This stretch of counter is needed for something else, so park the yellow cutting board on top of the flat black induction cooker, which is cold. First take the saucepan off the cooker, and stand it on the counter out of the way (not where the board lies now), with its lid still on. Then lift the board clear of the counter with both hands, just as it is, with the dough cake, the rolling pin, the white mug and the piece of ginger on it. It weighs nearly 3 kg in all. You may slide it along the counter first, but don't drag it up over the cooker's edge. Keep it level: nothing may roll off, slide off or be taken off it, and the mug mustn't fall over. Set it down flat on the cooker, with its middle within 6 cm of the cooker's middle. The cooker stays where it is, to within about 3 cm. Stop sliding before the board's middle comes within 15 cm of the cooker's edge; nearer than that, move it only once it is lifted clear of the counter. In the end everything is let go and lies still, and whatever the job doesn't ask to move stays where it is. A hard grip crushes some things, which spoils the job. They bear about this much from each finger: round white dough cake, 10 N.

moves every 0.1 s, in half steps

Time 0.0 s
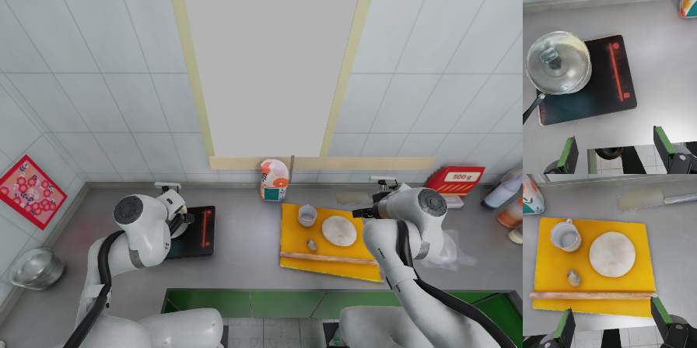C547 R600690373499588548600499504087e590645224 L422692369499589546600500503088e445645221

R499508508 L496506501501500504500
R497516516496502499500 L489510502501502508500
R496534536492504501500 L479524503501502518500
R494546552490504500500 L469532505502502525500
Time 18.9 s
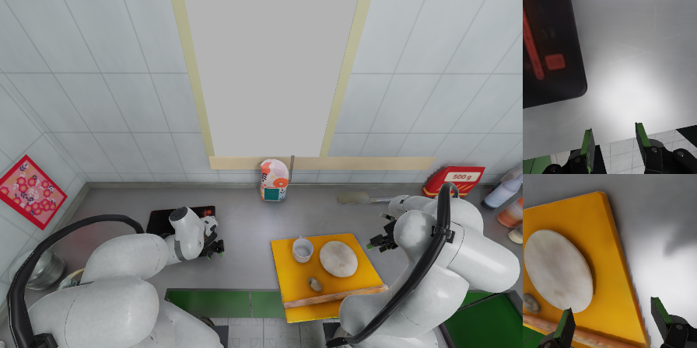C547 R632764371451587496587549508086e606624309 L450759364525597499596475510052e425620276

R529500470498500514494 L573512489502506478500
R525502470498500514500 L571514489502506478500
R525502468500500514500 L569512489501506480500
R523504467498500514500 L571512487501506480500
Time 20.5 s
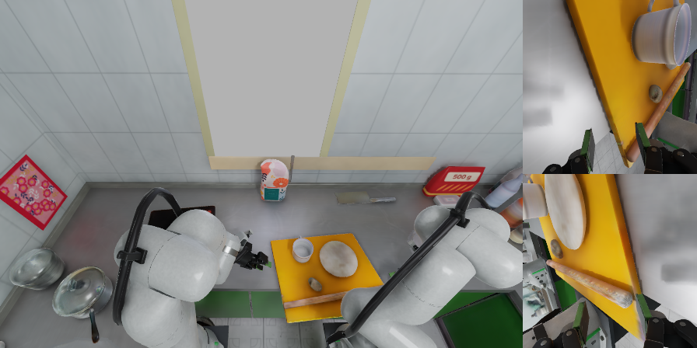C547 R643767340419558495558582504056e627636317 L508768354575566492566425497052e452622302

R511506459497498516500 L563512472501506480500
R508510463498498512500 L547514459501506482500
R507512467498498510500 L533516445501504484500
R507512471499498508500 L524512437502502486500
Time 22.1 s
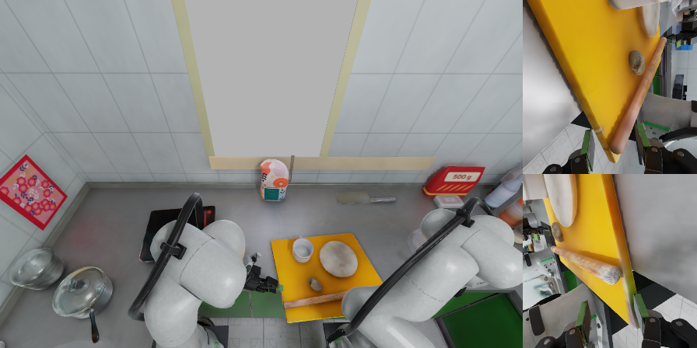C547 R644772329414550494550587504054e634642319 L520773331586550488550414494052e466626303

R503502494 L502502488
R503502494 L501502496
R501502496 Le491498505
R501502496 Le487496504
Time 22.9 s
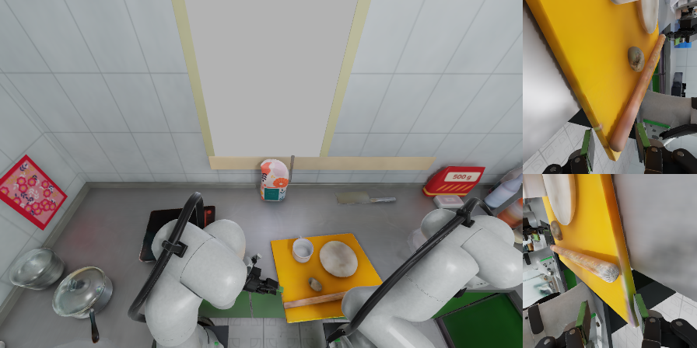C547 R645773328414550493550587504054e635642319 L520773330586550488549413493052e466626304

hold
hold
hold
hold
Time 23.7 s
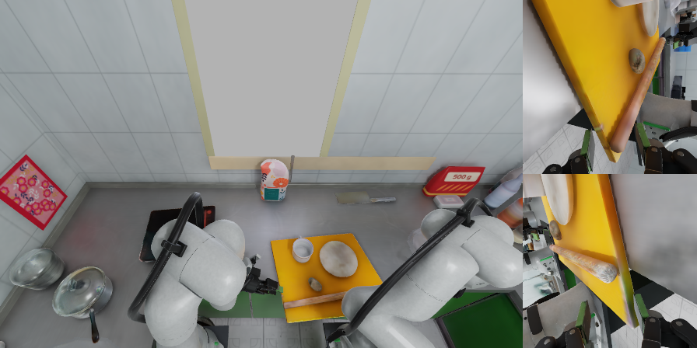C547 R645774328413550493549587504054e635643320 L520774330586550491549413495052e467626304

R492538497 L506530503500484500500
R482536497 L514534502502484500500
R476528498 L522530502502486500500
R470518499 L532526503500488500500
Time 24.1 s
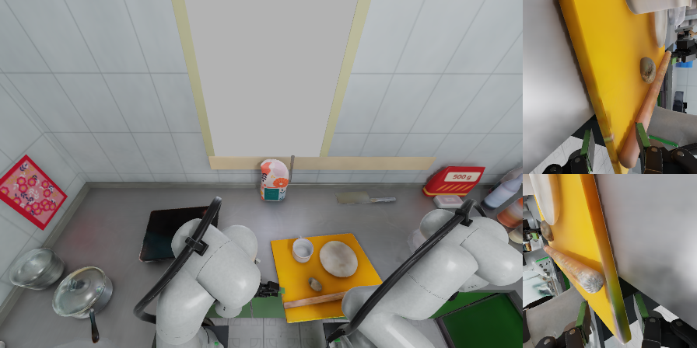C547 R641781327413549493549587504054e637646322 L523779330587550500550413500052e475630304

R469518501 L536526504500488500500
R474514500 L530520505500492500500
R482510501 L522516502500494502500
R492504501500502498460 L510508504500496500460
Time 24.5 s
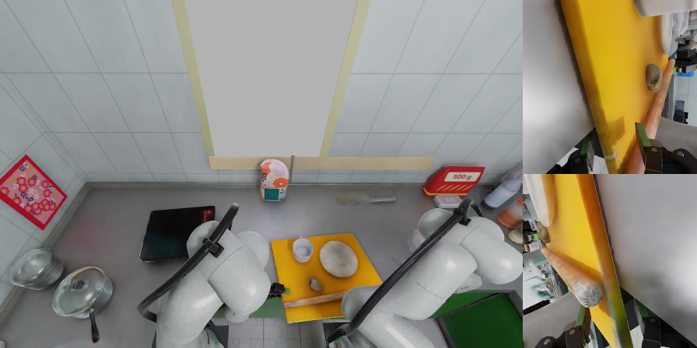C547 R637783327413549493549587504052e636646323 L528782331587550505550413503051e481633304

R498502502500502498460 L504504503500498500460
R500500502500500498460 L500504500500500500460e499502506
R500498502500500500460 L502502502500500500460
R500500502500500500468 L502500502500500500468
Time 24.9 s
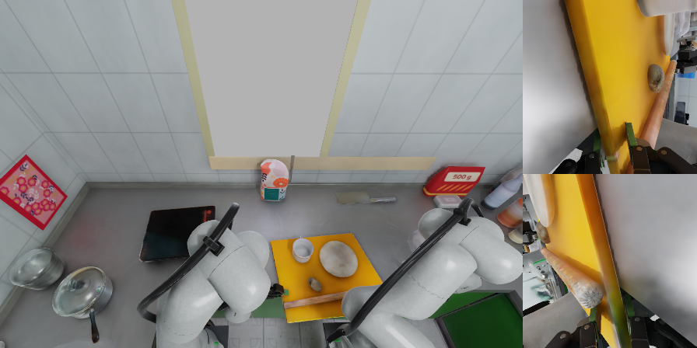C547 R637783327413550493549587504031e636646323 L528783331586550505550414503029e481633304

R500500502500500498469 L504498503500500498471
R500500502500500498469 L504498503500500498471
L504498503500500498471
L504498503
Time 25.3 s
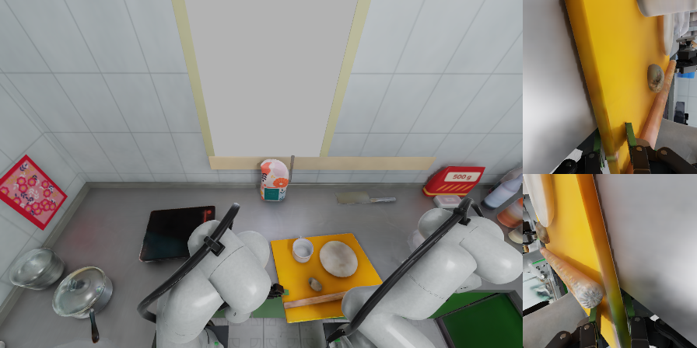C547 R637783327414550493550587504031e636645323 L528783331586550505550413503029e481633304

L504498503
L504498503
L504498503
R498494500510502502490 L504492503510500500490
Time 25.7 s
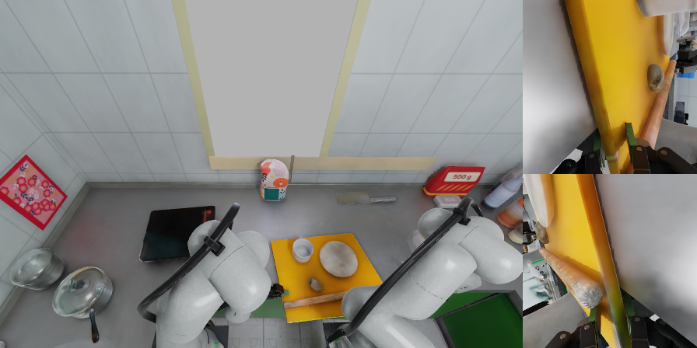C547 R637783327414550493550586505031e636645322 L528783331586550505550413503029e481633304

R498490502518500501490 L504488503518500499490
R498484500526500500490 L504482501526500500490
R498480500528498502490 L504478499529502499490
R496470499526500504490 L504472499527500498490
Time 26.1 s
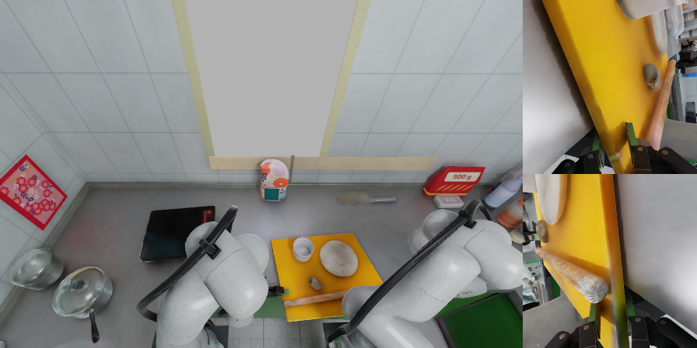C547 R637782327414552502551584518032e636642319 L528781332586549513550414489031e479631302

R496466501524500504490 L504468501525500498490
R495460507518498503490 L505464505518502499490
R494454513514498504490 L505460509512502498490
R492452525509498506490 L504458523509502497490
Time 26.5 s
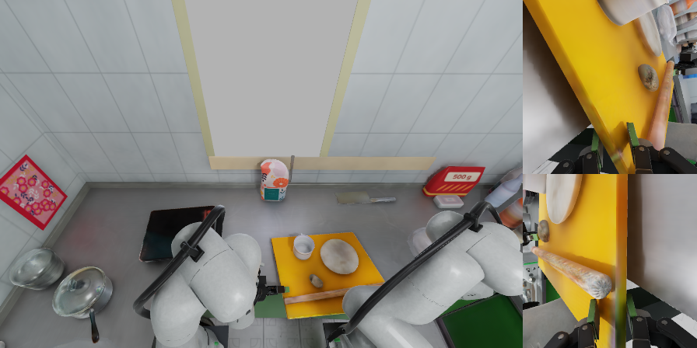C547 R637777329415552507552582525034e634639315 L528776333586547518550416482033e472628300

R492452535507498505490 L505458531509502497490
R492466525505498505490 L506472523506504499490
R494478511503498505490 L507484509
R494488497503498505490 L507494495
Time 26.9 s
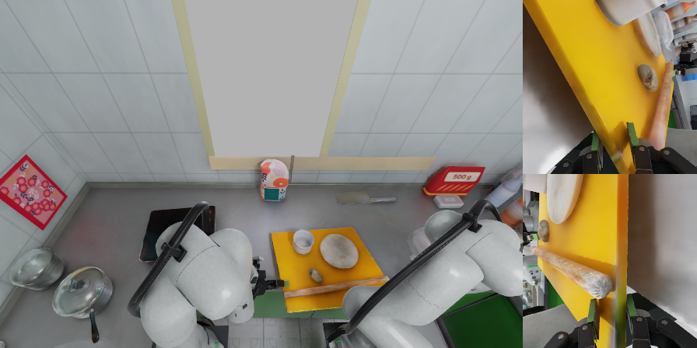C547 R637774333415552507552581526034e632637314 L527772337586547519551416481033e467625300

R494486497503498505490 L507494495
R496484501505498505490 L509494497
R496484501505498505490 L509494497
R494486499503498505490 L509494497
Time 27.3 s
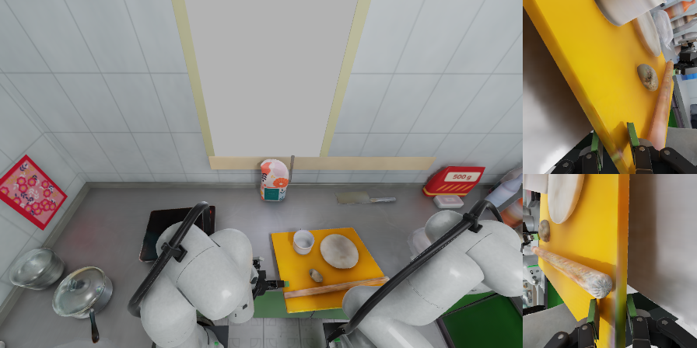C547 R637773333415552508552581526034e632637314 L528772337586547519550416480033e467625300

R494488501 L507494497
R494488501 L507494497
R491484505 L504490503
R488480510 L501486508
R482468525506498503490 L495474521506502499490
R474458534508498503490 L489464533506502499490
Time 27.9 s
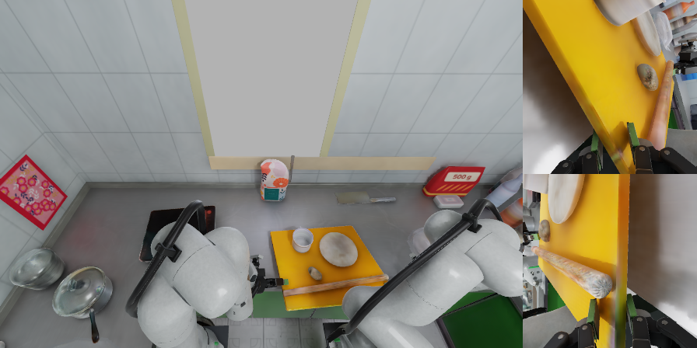C547 R636771336415552508552581528034e630636313 L526770340586547519550416479033e463624300

R466446549510498504490 L478452549509502497490
R459442556509500506490 L470446558509502497490
R449448555507500505490 L461452556508502499490
R444458546506498503490 L456460546506502499490
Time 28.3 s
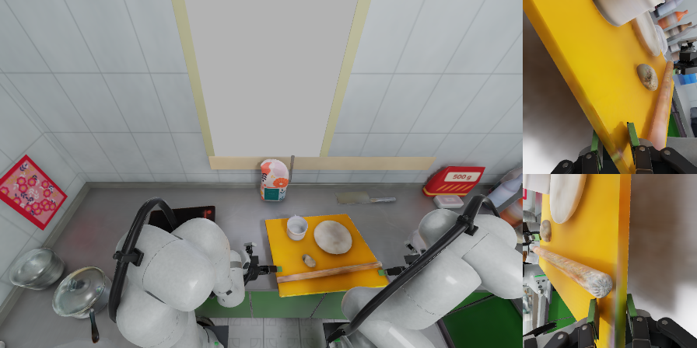C547 R628762347414551510551580531034e623631311 L519761351586546521550417475034e449621299

R441466539506498503490 L453470539506502499490
R436474534506498503490 L448480534
R429482529 L443486529
R425486524 L437490524
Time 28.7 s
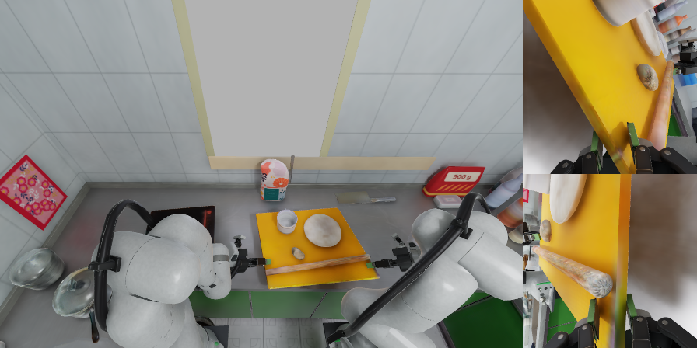C547 R616760353415551511551580532034e616627309 L507759357586546522550418474034e440620299

R425486524 L437492524
R425486524 L437490524
R425488524 L439492525
R425490524 L437492524
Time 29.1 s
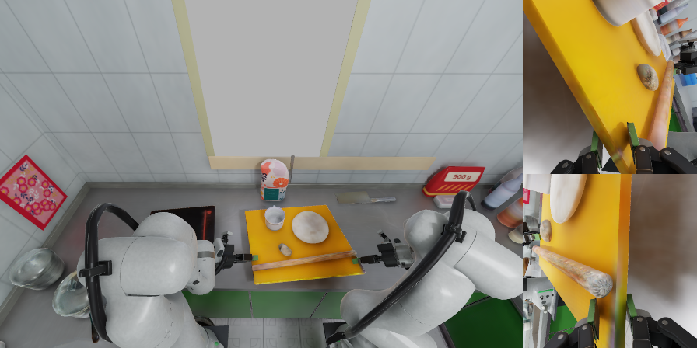C547 R602760358414551511551580532034e611625308 L492759362586546522550418474034e436620299

R425488526 L437492524
R427488525 L439492525
R425488524 L439494525
R427488527 L439494525
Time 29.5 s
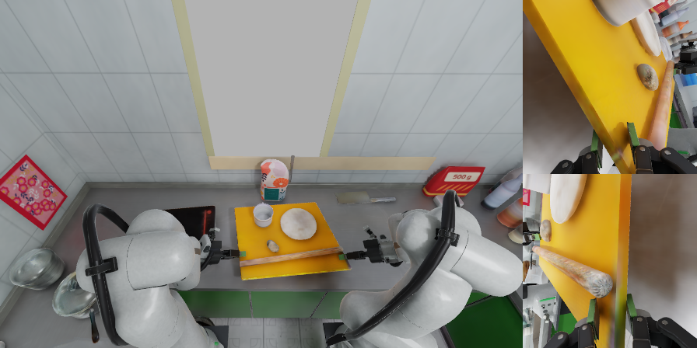C547 R588760362414551511551580532034e605623307 L478759367586546522550418474034e436621302

R425490526 L437494526
R425488526 L437492524
R425488524 L437494524
R425488524 L438494522
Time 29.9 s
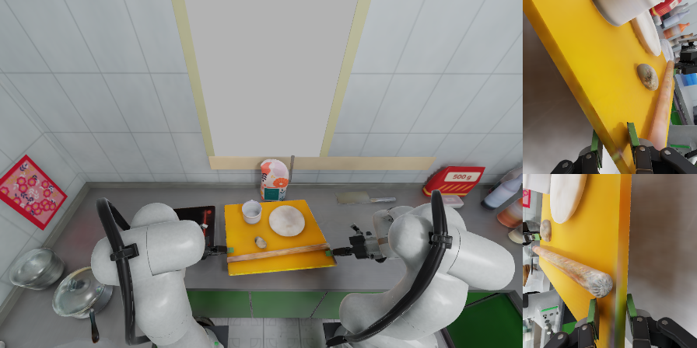C547 R574760367414551511551580532034e601623307 L464759371586546522550418474034e440623309

R423488524 L436494522e507516542
R423488524 L436494520e500516540
R424488522 L436492520
R424488522 L436492518
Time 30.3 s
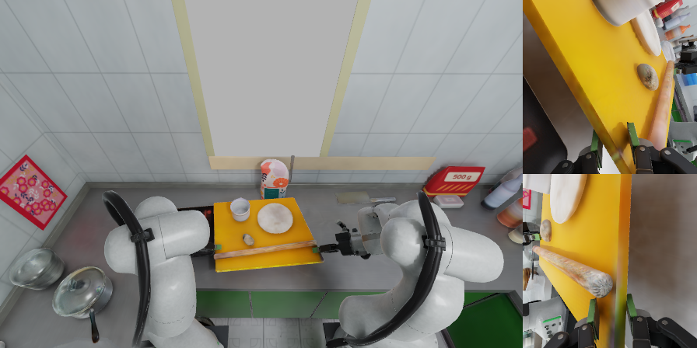C547 R560760371414551511551580532034e596622308 L450759375586546522551418474034e441627318

R424490520 L436494518505502497490
R422488520 L435494516
R420488520 L433492514
R422488518 L433492514
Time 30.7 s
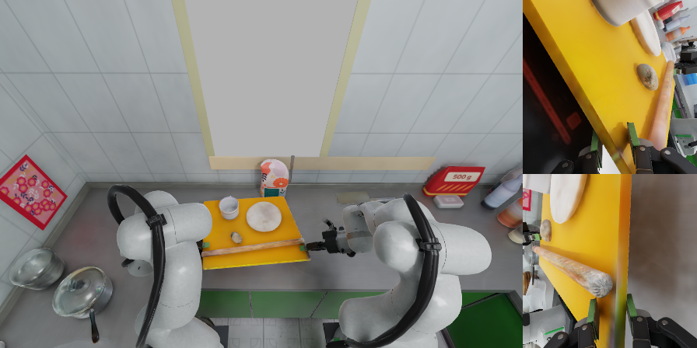C547 R545760373414551511551580532035e592622309 L436759378586546522550418474034e441633327

R422488520506498503490 L433492514
R420490518506498503490 L433494512e467522529
R420490518 L433494512e461522526
R420490518 L432492509
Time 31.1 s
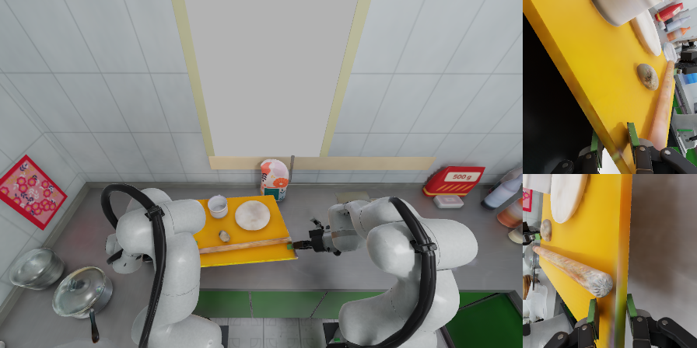C547 R531760375414551511551579533035e588623310 L421759380586546522550418473034e435638334

R418488517 L432492509
R419490515 L432494507
R419490513 L432494505
R419488511 L431492503
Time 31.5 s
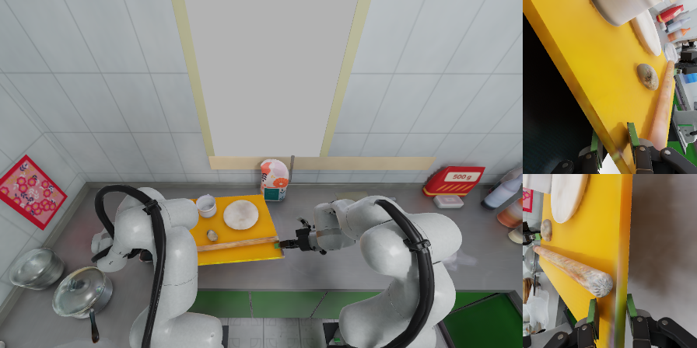C547 R516760376414551511551579533035e584624313 L406759381586546522550418474034e428644340

R419488511 L431490503e450522508
R419488511 L433490503e448522506
R417490511 L431490503
R417490511 L431492503
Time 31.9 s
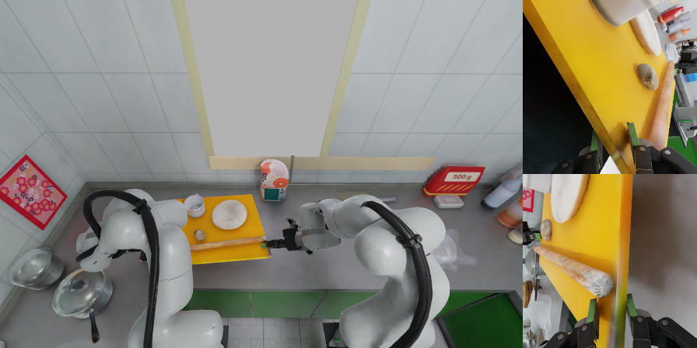C547 R501760376414550511551580533035e580625316 L392759381586546522550418474034e418649342

R419490511 L431494503
R417488511 L431492503
R415486511 L429488501
R417488511 L429488501e443524489
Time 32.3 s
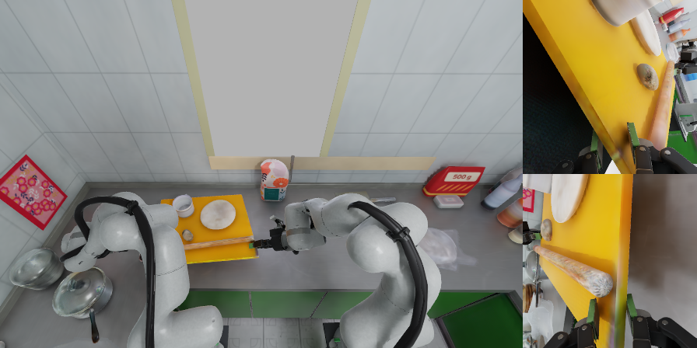C547 R486760376414551511551580533035e575628320 L377759381586546522550418474034e409657343

R417488511 L431492501e441526487
R417488511 L429492503
R417488511 L431490501
R417488511 L431490503
